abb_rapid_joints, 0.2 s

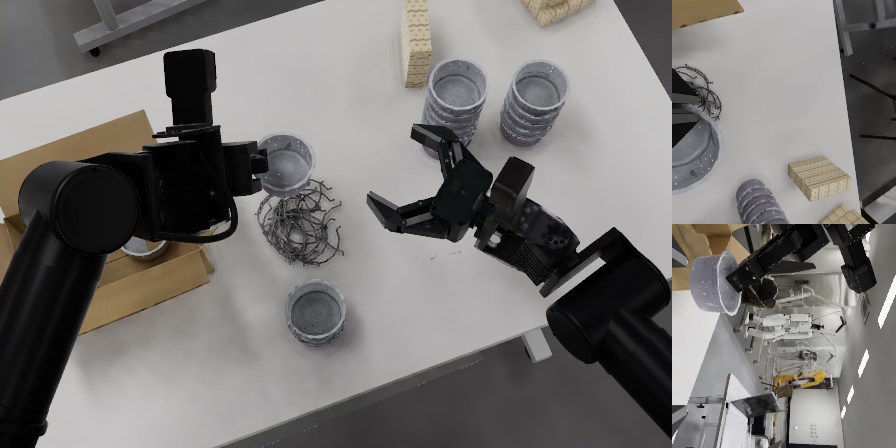R joints -8 -30 23 -90 -30 -7 22, 536 -125 208, 74 67 -2, 67 -74 0, 95. L joints -61 23 -51 -75 102 60 42, 580 26 213, 42 -39 -82, -32 -91 27, 7. Camera 152 48 1105, 34 -10 -94, -28 -96 0
T_ROB_R: MoveAbsJ [-8.3,-30.0,22.9,-90.0,-30.3,-7.2,21.6], vmax, fine, tool0;
T_ROB_R: g_MoveTo 95.1;
T_ROB_L: MoveAbsJ [-60.7,23.3,-51.1,-74.6,101.7,59.7,41.9], vmax, fine, tool0;
T_ROB_L: g_MoveTo 7.4;

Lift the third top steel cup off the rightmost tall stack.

T_ROB_R: MoveAbsJ [-6.2,-31.4,20.6,-89.2,-31.0,-8.1,20.3], vmax, fine, tool0;
T_ROB_R: g_MoveTo 95.6;
T_ROB_L: MoveAbsJ [-61.2,25.3,-50.8,-74.9,101.1,60.5,39.6], vmax, fine, tool0;
T_ROB_L: g_MoveTo 0.0;
